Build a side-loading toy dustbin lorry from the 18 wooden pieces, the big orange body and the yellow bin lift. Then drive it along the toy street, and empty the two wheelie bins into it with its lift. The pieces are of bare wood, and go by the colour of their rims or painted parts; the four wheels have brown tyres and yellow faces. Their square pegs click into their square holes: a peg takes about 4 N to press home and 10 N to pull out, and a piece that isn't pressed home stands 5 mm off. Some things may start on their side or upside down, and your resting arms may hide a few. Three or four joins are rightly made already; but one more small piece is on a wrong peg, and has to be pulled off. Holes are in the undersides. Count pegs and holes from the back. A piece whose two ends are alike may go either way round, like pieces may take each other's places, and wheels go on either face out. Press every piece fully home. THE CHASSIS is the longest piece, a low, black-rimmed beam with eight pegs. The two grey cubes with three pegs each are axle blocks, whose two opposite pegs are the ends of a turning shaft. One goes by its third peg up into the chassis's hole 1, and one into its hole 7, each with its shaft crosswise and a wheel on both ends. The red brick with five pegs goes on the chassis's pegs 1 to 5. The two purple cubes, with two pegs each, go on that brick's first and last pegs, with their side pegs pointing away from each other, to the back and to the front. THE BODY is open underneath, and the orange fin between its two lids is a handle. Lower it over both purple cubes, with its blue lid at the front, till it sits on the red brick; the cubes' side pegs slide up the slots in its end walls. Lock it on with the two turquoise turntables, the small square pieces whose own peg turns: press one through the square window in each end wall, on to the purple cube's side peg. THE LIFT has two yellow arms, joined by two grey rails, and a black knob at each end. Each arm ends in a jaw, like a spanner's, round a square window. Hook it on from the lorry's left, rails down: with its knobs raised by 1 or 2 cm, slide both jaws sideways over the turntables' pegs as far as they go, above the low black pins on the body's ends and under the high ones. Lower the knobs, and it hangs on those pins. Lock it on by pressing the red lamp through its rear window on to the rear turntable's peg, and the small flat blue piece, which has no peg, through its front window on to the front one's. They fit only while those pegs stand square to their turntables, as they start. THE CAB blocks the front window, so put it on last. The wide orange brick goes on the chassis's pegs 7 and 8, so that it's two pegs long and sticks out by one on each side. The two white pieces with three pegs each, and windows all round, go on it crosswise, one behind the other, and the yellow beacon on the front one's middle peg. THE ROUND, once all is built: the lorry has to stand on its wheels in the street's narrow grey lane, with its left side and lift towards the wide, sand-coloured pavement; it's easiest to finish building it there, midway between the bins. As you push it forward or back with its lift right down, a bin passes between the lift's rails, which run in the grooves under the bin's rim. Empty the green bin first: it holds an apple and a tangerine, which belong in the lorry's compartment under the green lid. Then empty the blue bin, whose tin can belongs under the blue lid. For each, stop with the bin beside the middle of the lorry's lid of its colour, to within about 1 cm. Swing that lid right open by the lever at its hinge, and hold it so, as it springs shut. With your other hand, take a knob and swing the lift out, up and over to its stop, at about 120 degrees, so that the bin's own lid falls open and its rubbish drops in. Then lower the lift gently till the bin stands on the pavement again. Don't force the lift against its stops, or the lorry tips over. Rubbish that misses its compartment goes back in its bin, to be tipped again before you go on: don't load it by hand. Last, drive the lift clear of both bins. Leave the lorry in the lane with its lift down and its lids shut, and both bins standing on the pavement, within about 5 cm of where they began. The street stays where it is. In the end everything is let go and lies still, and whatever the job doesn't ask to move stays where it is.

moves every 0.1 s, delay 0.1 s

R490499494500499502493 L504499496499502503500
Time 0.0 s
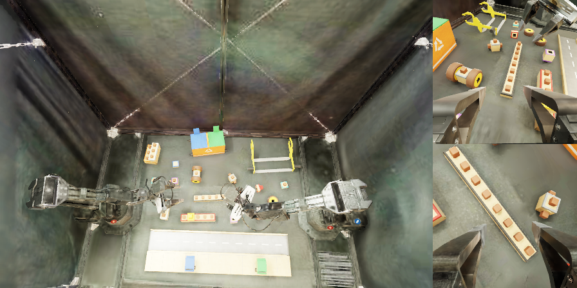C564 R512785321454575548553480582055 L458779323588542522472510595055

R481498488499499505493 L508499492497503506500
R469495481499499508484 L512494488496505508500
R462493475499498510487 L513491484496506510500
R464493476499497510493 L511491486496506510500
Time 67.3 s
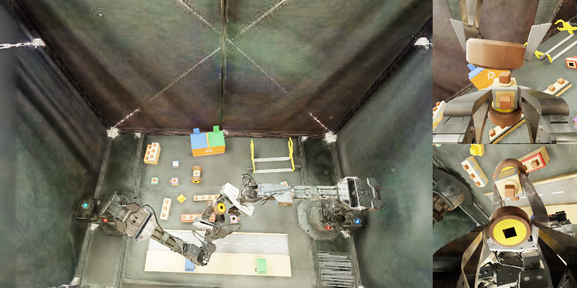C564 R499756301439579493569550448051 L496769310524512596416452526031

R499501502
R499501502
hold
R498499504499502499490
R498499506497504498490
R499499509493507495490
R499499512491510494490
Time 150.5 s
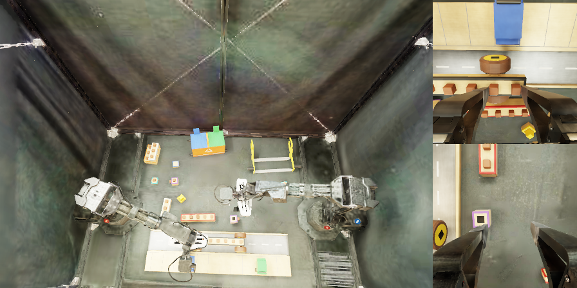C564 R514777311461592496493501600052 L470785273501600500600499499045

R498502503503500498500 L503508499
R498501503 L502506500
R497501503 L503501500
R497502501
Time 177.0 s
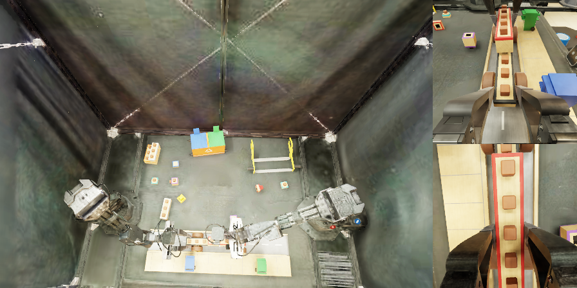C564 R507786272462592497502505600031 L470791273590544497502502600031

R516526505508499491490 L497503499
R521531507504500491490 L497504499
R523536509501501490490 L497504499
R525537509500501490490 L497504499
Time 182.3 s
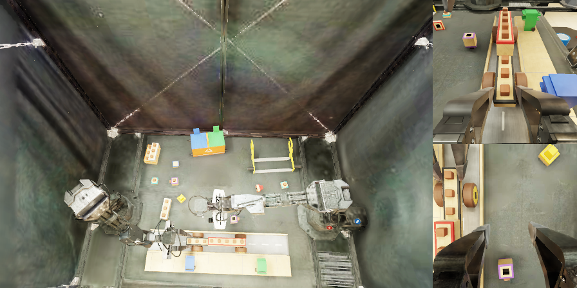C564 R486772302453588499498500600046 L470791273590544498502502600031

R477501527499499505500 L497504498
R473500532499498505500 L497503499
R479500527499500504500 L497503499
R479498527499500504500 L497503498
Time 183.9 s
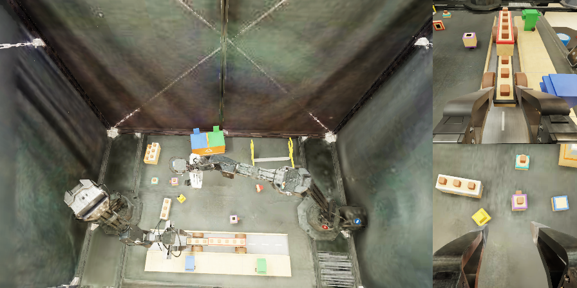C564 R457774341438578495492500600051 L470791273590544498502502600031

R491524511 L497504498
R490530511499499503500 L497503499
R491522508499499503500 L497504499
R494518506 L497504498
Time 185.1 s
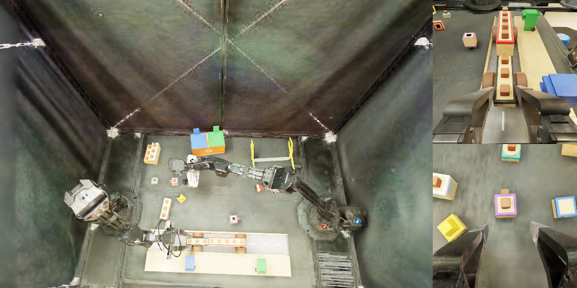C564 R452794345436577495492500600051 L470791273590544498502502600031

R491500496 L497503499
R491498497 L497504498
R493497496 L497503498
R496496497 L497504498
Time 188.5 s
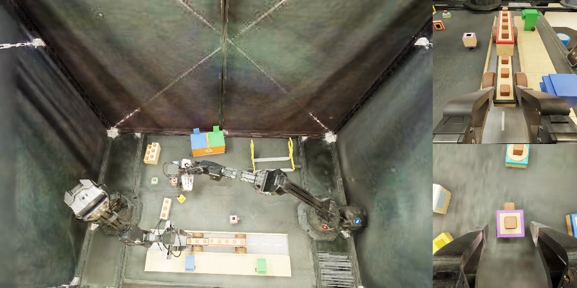C564 R444803344435576494491500600051 L470791273590544498502502600031

R494496496 L496504498
R496492498500500502460 L497503498
R497493496500500501460 L496504499
R497494497500500501463 L497503499
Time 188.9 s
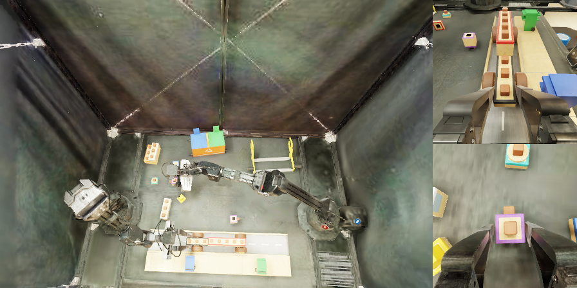C564 R443804344435576494491500600031 L470791273590544498502502600031

R497494496499500501470 L497504499
R497493497499500501470 L497504499
R497493496499500502470 L496504498
R497479496 L497503499
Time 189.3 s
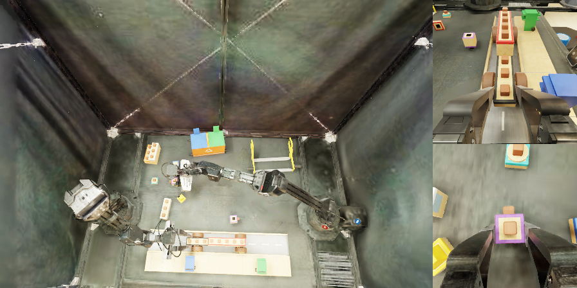C564 R443804343435576494491500600031 L470791273590544498502502600031

R498466496 L497503499
R506462484501500501490 L497503499
R512457474 L497504498
R511461472502500502490 L497504498
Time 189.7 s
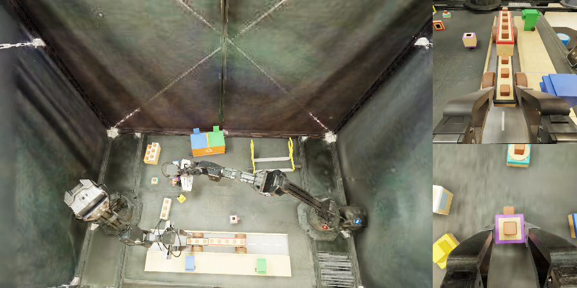C564 R446799341437577495492500600031 L470791273590544498502502600031

R513468468 L497504498
R517473468502501501490 L497503498
R520473466502502501490 L497504499
R514475473 L497503499
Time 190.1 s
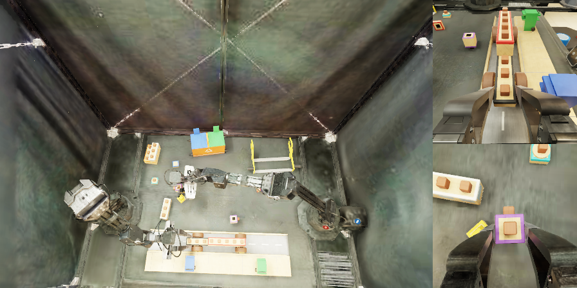C564 R452794330438578497493498600031 L470791273590544498502502600031

R514475473502500501490 L496504498
R517477471 L497504498
R520474468502501501490 L497504499
R514478473 L497503498
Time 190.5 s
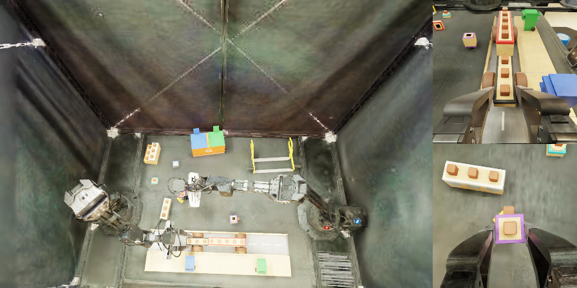C564 R458789321439579499495497600031 L470791273590544498502502600031

R514479472502500501490 L496504498
R518479470 L497504499
R521477467502501500490 L497503499
R514480474 L497503499
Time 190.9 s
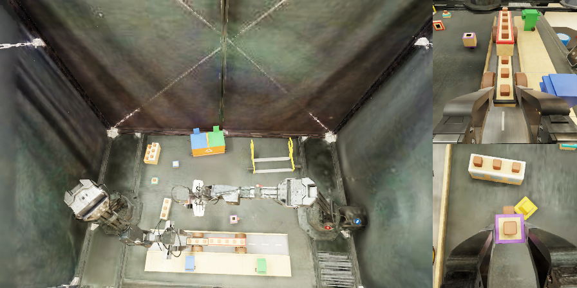C564 R463785311440580501496495600031 L470791273590544498502502600031

R516481473502500501490 L497504499
R520482471502501500490 L497504498
R522480468502501500490 L497504499
R516484472 L497504498
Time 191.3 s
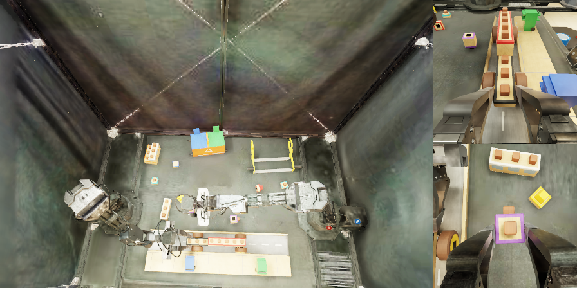C564 R469781302441581504498493600031 L470791273590544498502502600031

R516484472502499500490 L497504499
R519482472502500500490 L497503499
R522481469503501499490 L497504499
R517485474 L497503498
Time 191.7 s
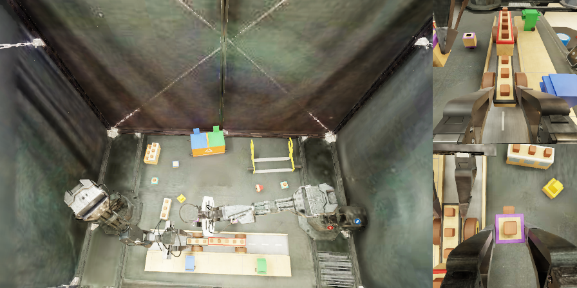C564 R475777292442581506499492600031 L470791273590544498502502600031

R517486473 L497504499
R520485474502501500490 L497503499
R523483469502501499490 L497503499
R517487474 L497503499
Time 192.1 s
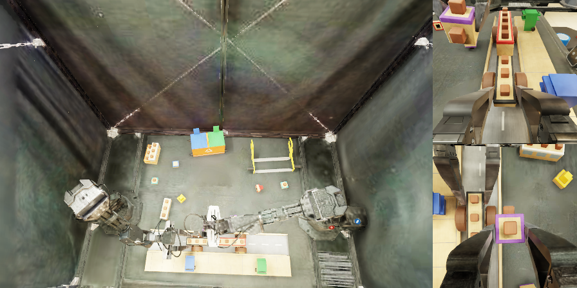C564 R480773282443582508500490599031 L470791273590544498502502600031

R515490477502499500490 L497504498
R515492482502501500490 L496504499
R515492482 L497503499
R514493480501500500490 L497504498
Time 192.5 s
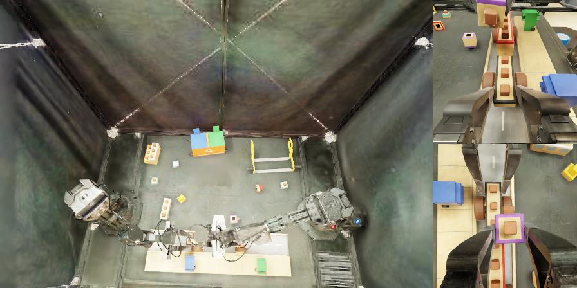C564 R485771275444582510500488599031 L470791273590544498502502600031

R510495488 L497504499
R506500494 L497503499
R504504497 L497504499
R504507498501500499490 L497503498
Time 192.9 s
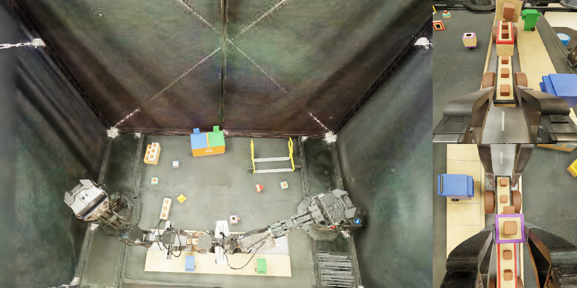C564 R487771272444582511501488599031 L470791273590544498502502600031

R504507496 L497504498
R503509497 L497504499
R503510497 L497504498
R503510496 L497503499
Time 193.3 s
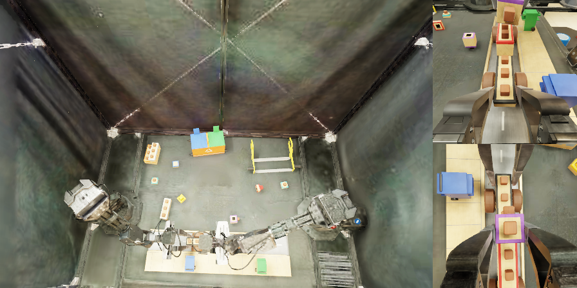C564 R487772271444582511501488599031 L470791273590544498502502600031

R503511497 L497503498
R503508498 L497504499
R502507498 L497503499
R502506499 L497504499
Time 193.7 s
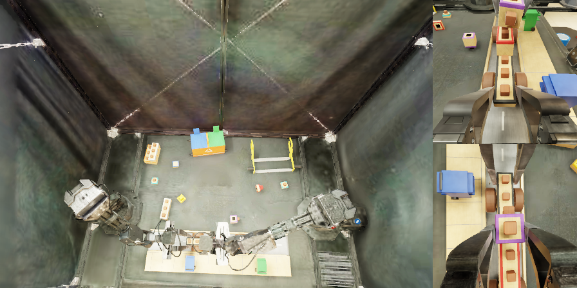C564 R488774271444582511501488599031 L470791273590544497502502600031

R502506499 L496504498
R503506499 L497504499
R502505499 L497504499
R502506499 L497504500
R502504499 L497503499
R502505498 L497504499
R502505498 L497504499
R502504499 L497504499
R502507499 L497504499
R503506499 L497504499
R502505498 L497504499
R503506498 L496504499
R502505499 L496504499
R502505499 L497504499
R502505499 L497504499
R502505499 L497503499
R502505499 L496504498
R502505499 L497503499
R502506499 L497503499
R502504499 L497503499
R502505498 L497504499
R503510497501499498490 L497503499
R506516498501499496490 L496503499
R505516498501499497490 L497503499
R505513497 L497503499
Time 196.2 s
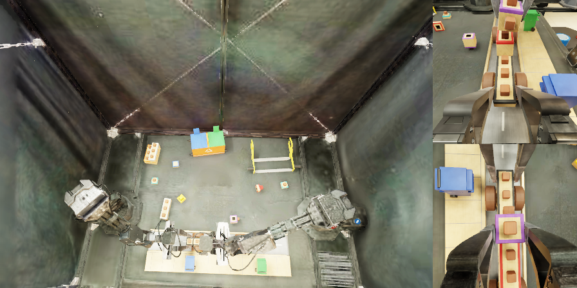C564 R488776271445583511501488599031 L470791273590544497502502600031

R503513498 L496505499
R504515499500500498490 L496506500
R506511499 L494507500502501502490
R508509500501500497490 L493508501502502503490
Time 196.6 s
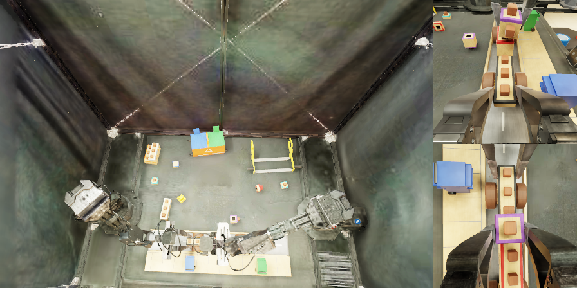C564 R489778271445583511500487599031 L470791273590543497502502600031

R511509502501501497490 L492508499502502503490
R514509507501502497490 L493508498502502503490
R512509508501501497490 L493507496502503503490
R509509509501501497490 L493506495501503502490
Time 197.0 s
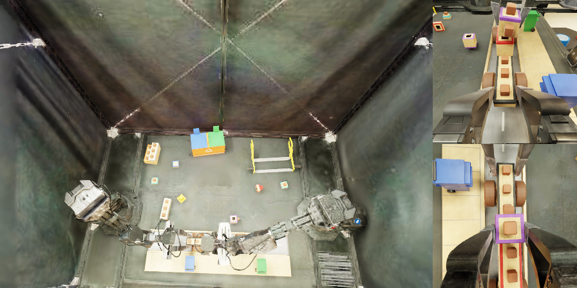C564 R490778271445583511500488599031 L470791273590543497502502600031

R504509510502501497490 L495505494501503502490
R501509514502502497490 L496503493501503501490
R503511514502502496490 L495504494501503502490
R504513512502502496490 L495504494501503502490
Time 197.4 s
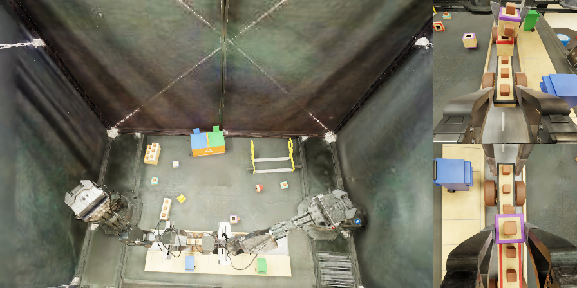C564 R490778271445583510500487599031 L470791273590543497502502600031

R504512510498502501490 L495506497502502502490
R505511505493502505490 L495506500
R506516506492502505490 L494507503502501503490
R509523506493502502490 L494509504502500504490
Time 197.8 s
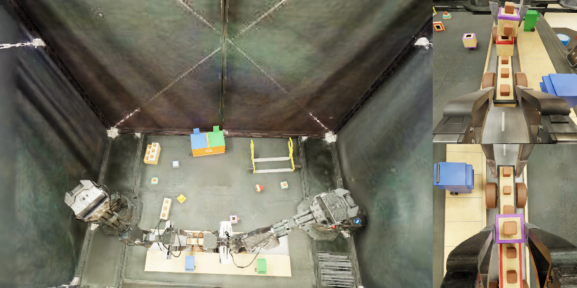C564 R490778271439579505501494600031 L470791273590543497502502600031

R512530504498502499490 L494509504502500503490
R513532504503501497490 L495508504502500503490
R514535504506500495490 L495508504502500503490
R514535504505500494490 L495508504502500503490
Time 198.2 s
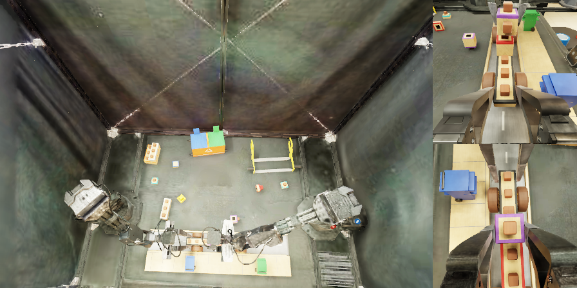C564 R490778271433575504502497600031 L470791273590544497502502600031

R515536505500501492490 L495508504502500503490
R516537510497502491490 L495508503502500503490
R518539509496502490490 L495508503502500502490
R516539507498502485490 L496508504
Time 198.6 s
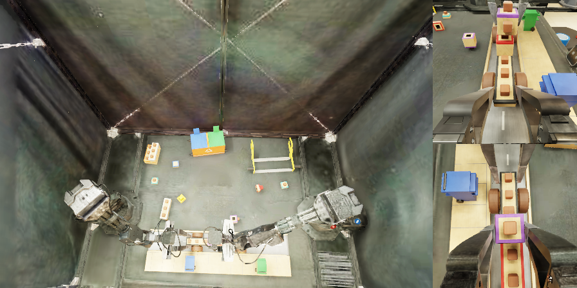C564 R490778271432573500501501600031 L470791273590544497502502600031

R513538506500502481490 L495509503502500503490
R516539505503503485490 L495508503502500503490
R517538504505503490490 L494509504502500503490
R517539506506502491490 L494509504502500503490
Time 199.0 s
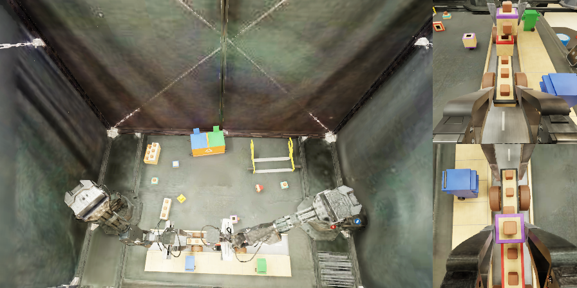C564 R490778272436577500502501600031 L470791273590543497502502600031

R517537506505501491490 L495508503502500503490
R516538506503501490490 L495507503501500503490
R516537506503501490490 L494509504502500503490
R517537505503501490490 L495509504502500503490
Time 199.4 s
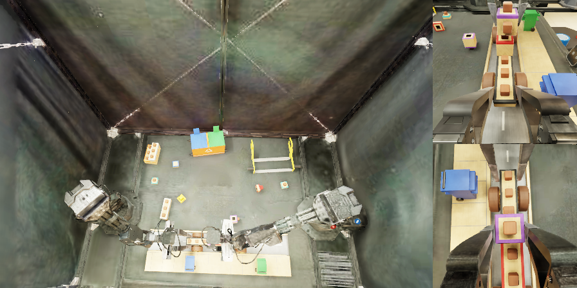C564 R490778271435576502502499600031 L470791273590543497502502600031

R517538505503501490490 L495508504502500503490
R517538506503501490490 L495508503501500503490
R517538505502502490490 L495508504502500503490
R517538505502502490490 L495508504502500503490
R517538505503502489490 L495508503502500503490
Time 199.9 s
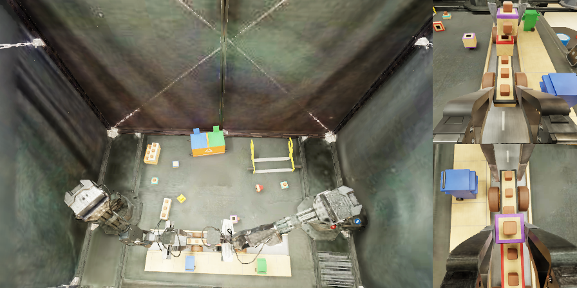C564 R490778271435576502502499600031 L470791273590543497502502600031

R517538506503502489490 L495508504502500503490
R512527503502501492490 L496506503501500502490
R508519502502500494490 L497505502
R506512501501500496490 L497504501
R504507500501500497490 L497502501501500501490
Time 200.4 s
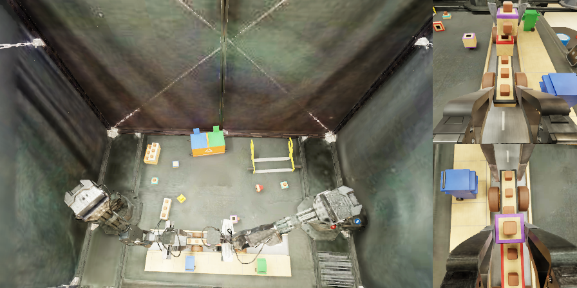C564 R490778271435576502501499600031 L470791273590544497502502600031

R503505499501500498490 L498503501
R501502499501500499490 L498502501
R500499499 L499501500
L498502500
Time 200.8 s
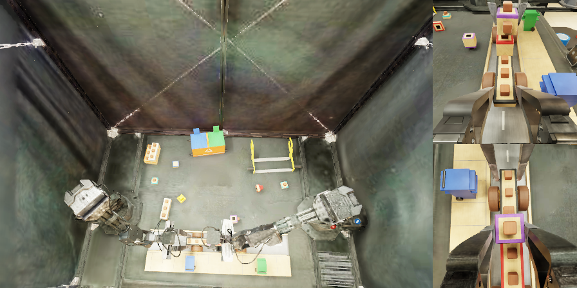C564 R490778272435576502501498600031 L470791273590544497502502600031

R500497498
R500494497 L499502501
R499492497
R499489497 L499502501
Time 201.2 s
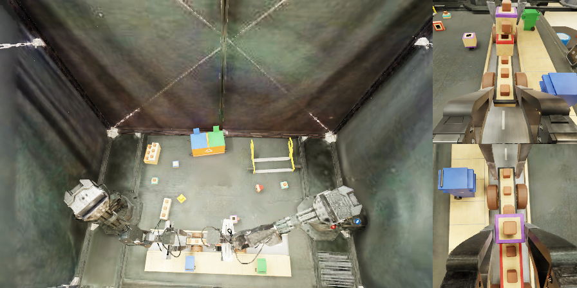C564 R490778272437577503502498600031 L470791273590544498502501600031

R499490497 L498502501
R499490497 L499502500
R498491497 L499502501
R498492497
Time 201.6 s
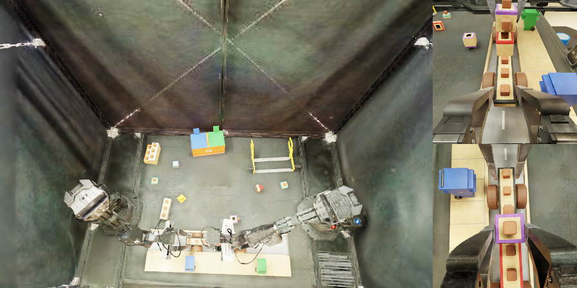C564 R490777272437578503502498600031 L470791273590544498502501600031

R498493497 L499502502
R499494497
R499493497 L499502501
R499494498
R498493497 L499502501
R499494497 L499502501
R499493497 L499502499
R499493498
R499493497
R499493497
R499493498
R499494498 L499502500
R499493497
R499495498
R499498498 L499502500
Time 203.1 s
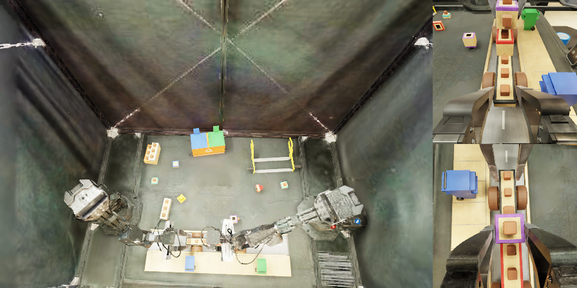C564 R490775272436577503502498600031 L469791273590544498502501600031

R499498499
R499498499
R499497498
hold
R499498498 L499502500
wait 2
R499501498502499498490
R498502499504499496490
R497503498505500492490 L499502501
R497507497507500489490
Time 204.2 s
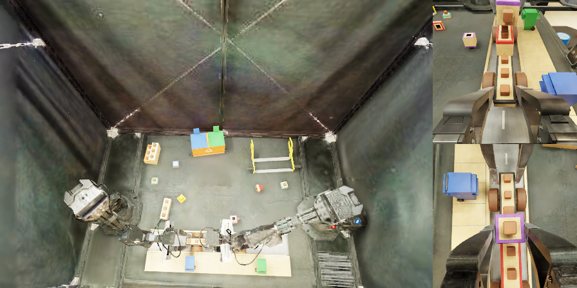C564 R489774271439579505501495600031 L469791273590544498502501600031

R497510498506500491490 L499502501
R498511498505500493490
R500514500503500495490
R502516499502500496490
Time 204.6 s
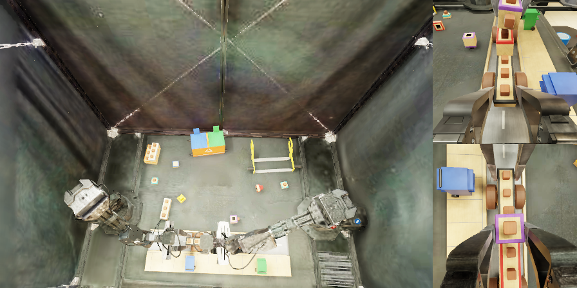C564 R488775271445583510501489599031 L469791273590544498502501600031

R502516500
R504517501501500497490
R503516506501501497490 L498501497500502500490
R504516513502502496490 L497501493500503500490
